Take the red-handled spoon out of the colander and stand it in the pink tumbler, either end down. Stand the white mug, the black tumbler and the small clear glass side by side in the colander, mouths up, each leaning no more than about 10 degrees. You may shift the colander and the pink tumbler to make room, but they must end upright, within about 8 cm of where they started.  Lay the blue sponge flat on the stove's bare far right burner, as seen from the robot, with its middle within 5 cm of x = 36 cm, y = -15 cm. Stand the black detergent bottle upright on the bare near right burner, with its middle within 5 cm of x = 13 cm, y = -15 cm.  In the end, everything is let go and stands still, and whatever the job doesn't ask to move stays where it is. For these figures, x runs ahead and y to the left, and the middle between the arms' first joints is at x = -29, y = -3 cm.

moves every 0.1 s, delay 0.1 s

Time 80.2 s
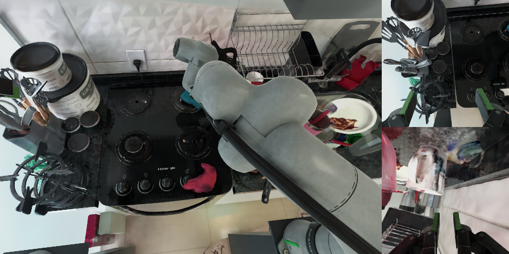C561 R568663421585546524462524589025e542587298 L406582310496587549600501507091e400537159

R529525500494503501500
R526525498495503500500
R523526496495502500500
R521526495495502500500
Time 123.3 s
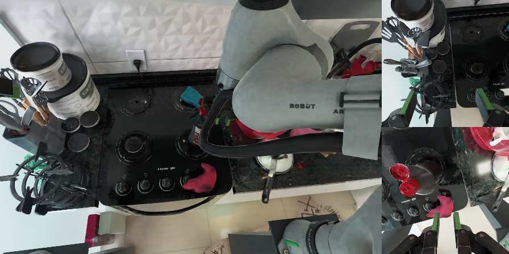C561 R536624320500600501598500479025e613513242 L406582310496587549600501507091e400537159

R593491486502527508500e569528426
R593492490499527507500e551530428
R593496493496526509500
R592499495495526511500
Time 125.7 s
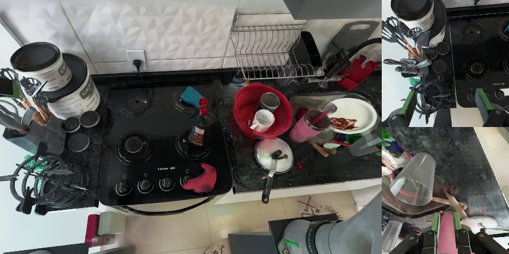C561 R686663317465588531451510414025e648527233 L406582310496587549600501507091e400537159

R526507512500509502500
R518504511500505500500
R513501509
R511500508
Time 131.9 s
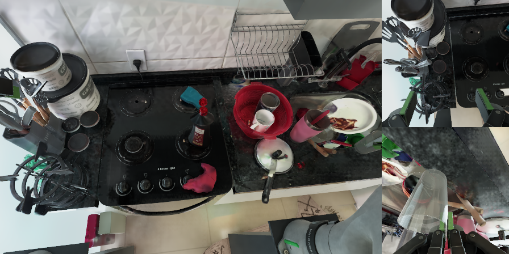C561 R687667324466588534444510418006e653531233 L406582310496587549600501507091e400537159

R464476491502496504493
R446464483503493507493
R433456475503488513493
R426456468503484517493
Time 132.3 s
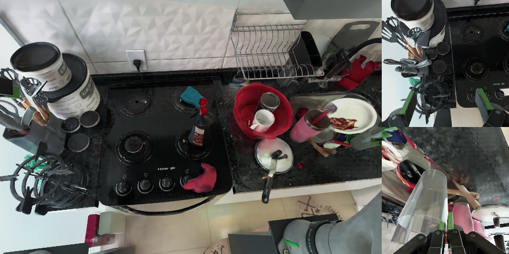C561 R677659324458583536447510416006e650529230 L406582310496587549600501507091e400537159

R421463466502480521493
R418469469502477523493
R414478476500476522493
R410484482500476520493
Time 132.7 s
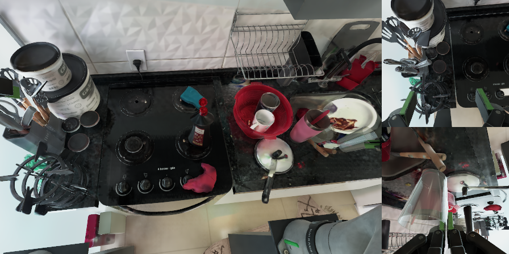C561 R654647315434571526466502406006e641524225 L406582310496587549600501507091e400537159

R409489495501479517493
R410493504502482514493
R413494519506487510493e514508502
R416494529509490508493e516510503
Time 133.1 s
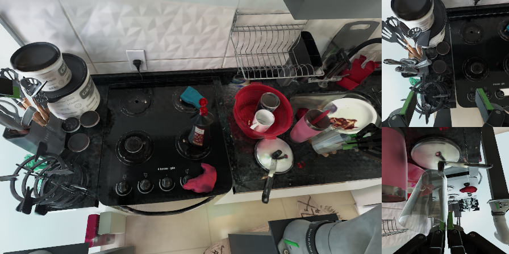C561 R626642313418557508490499401006e643524227 L406582310496587549600501507091e400537159

R420496542513495503493
R424499552515498500493
R425501558515501495493
R426502561514504491493
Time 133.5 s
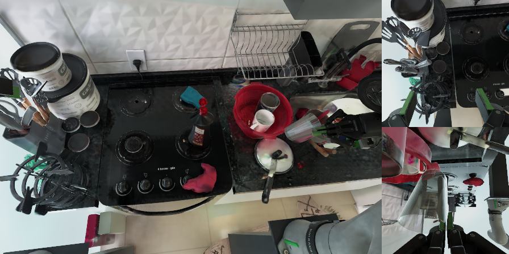C561 R606640325417555509496510401006e645525230 L406582310496587549600501507091e400537159

R429504559510507487493
R432506555507510484493e498497543
R441509546503513485493
R450512538501514485493
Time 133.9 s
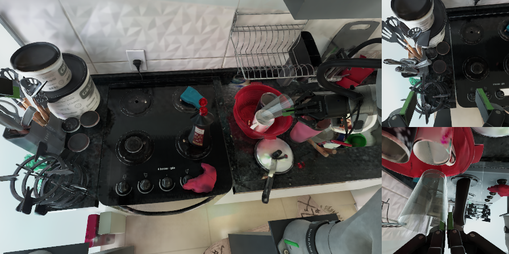C561 R582640346426564522492524403006e646526242 L406582310496587549600501507091e400537159

R462517530499515486493
R471520527499516487493
R479522524498516489493
R484525523497516490493
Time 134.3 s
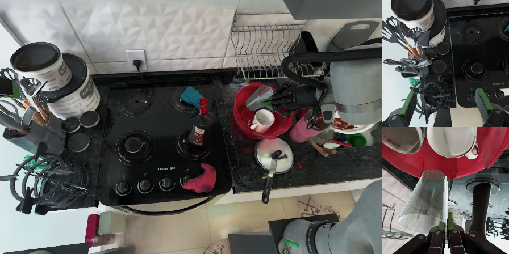C561 R570644354438572531484526405006e643525256 L406582310496587549600501507091e400537159

R491527523496515491493
R495528524495515491493
R499529521494514491493
R501529519493513491493
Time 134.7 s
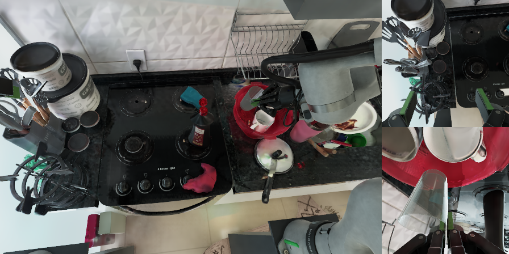C561 R565652359447578533475523406006e637526269 L406582310496587549600501507091e400537159

R504528517492511492493
R507528515492511492493
R509528514492510493493
R509529511491509494493
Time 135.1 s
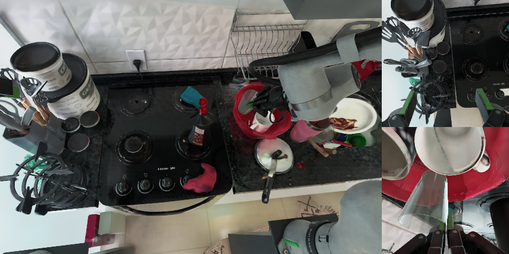C561 R565661362454584530468516407006e628527279 L406582310496587549600501507091e400537159

R509527508493507495493
R509525506494505496493
R508520505496504497493
R506518504497503498493
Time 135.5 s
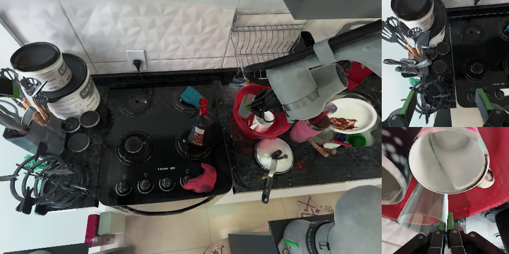C561 R566668363458587527465512407006e622528285 L406582310496587549600501507091e400537159

R504515503498503499493
R502515503
R501512503
R502510504
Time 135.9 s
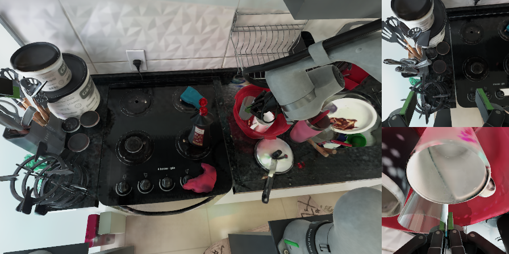C561 R567671363459588525464510407006e621529287 L406582310496587549600501507091e400537159

R502508504
R502506504
R502506504
R502506504
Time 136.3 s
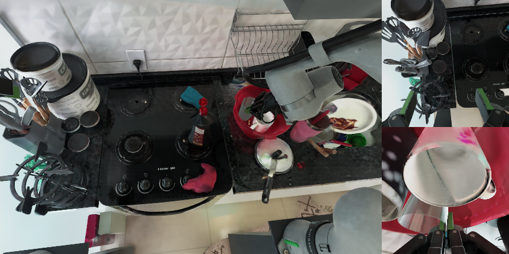C561 R567672363458587525464509407006e622530288 L406582310496587549600501507091e400537159

R502505504
R502504503
R501502502
hold
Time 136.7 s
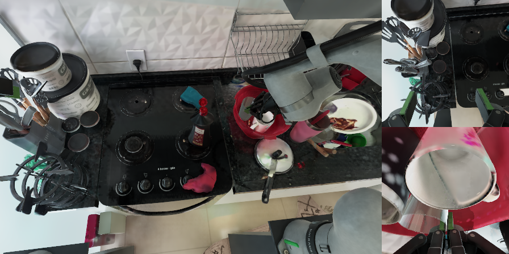C561 R568673364459588526463510408006e622531289 L406582310496587549600501507091e400537159

hold
hold
hold
R501501499500500500519
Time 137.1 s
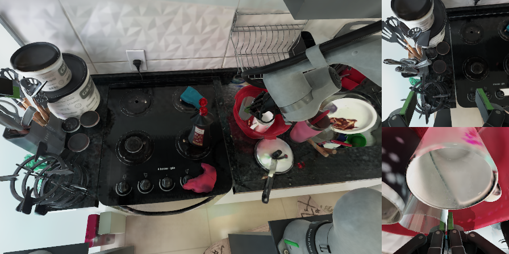C561 R568673365460588526463510408006e623531289 L406582310496587549600501507091e400537159

R501501499500500500519
R501501499500500500518
R500500499500499500508
hold
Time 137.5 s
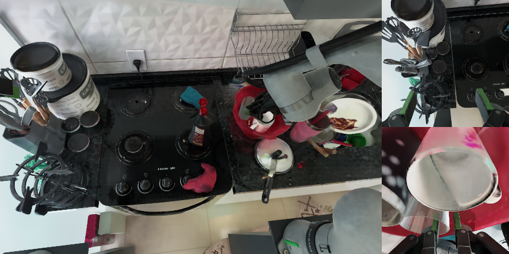C561 R568673365460588526462510408025e623531289 L406582310496587549600501507091e400537159

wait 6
R503492497
R506486495
R510475491
R515467487
R519460479497500497500
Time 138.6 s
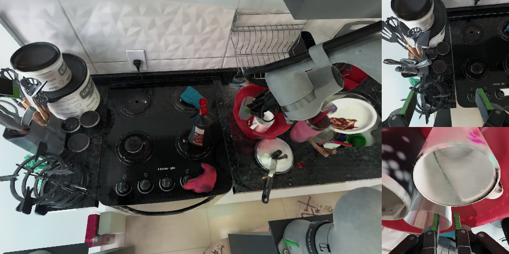C561 R569669365459587527463511408025e621528285 L406582310496587549600501507091e400537159

R523457472495500494500
R523456465494501492500
R524455460494502491500
R524458456497503494500
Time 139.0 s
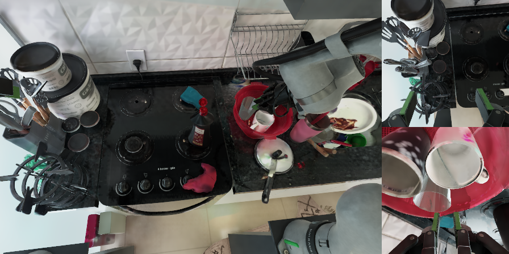C561 R573656361459588524464508407025e609518270 L406582310496587549600501507091e400537159

R525462454500502497500
R523470460503501498500
R519476468504501498500
R512485479504501498500
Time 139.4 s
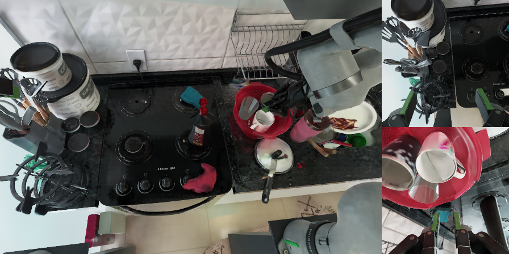C561 R577648352459588523463508407025e586513254 L406582310496587549600501507091e400537159

R506492486
R502497491
R500499493
R500500495
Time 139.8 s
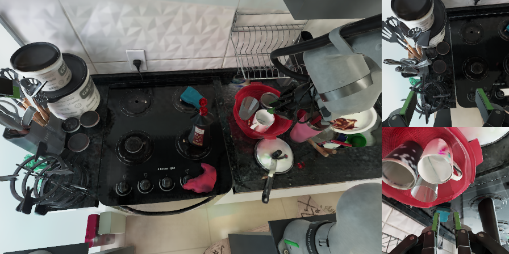C561 R579645349462589526463511408025e576514245 L406582310496587549600501507091e400537159

R500500495
R500500496
R500500497
hold
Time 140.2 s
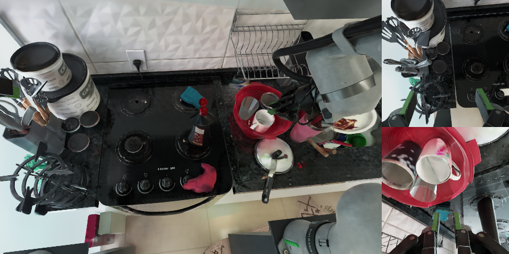C561 R580645348460588526463511408025e575515245 L406582310496587549600501507091e400537159

hold
hold
hold
hold
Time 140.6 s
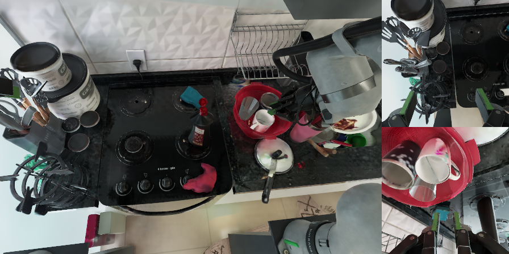C561 R579645348460588526463511408025e575515244 L406582310496587549600501507091e400537159

hold
hold
hold
hold
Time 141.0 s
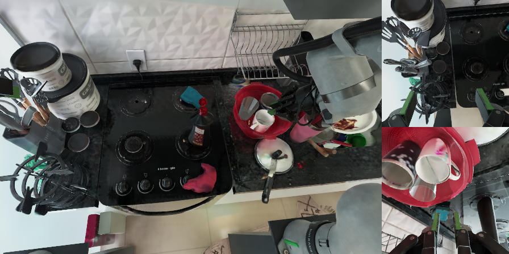C561 R579645348460588526463511408025e575515244 L406582310496587549600501507091e400537159

hold
hold
hold
hold
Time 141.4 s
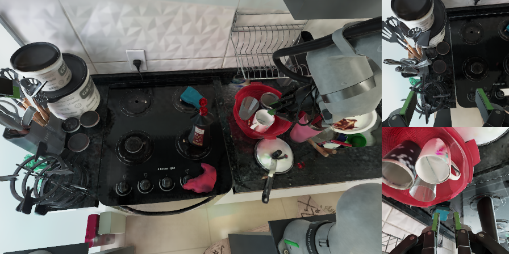C561 R579645348460588526463511408025e575515244 L406582310496587549600501507091e400537159

hold
hold
hold
hold
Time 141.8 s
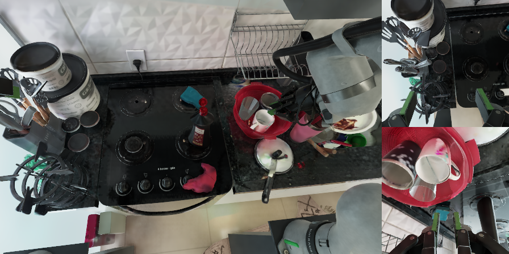C561 R579645348460588526463511408025e575515244 L406582310496587549600501507091e400537159

done
